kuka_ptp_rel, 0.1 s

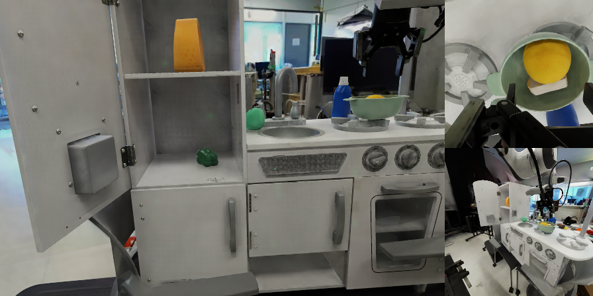R joints -25 43 19 -70 -21 120 23, 774 -183 221, 19 -10 -98, 43 90 -1, 70. Camera 207 406 231, 92 -30 -24, -32 -95 -4

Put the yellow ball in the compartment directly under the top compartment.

PTP_REL {A1 0.06, A2 0.01, A3 -0.15, A4 0.07, A5 0.23, A6 -0.13, A7 -0.15}
GRIP(70.1)
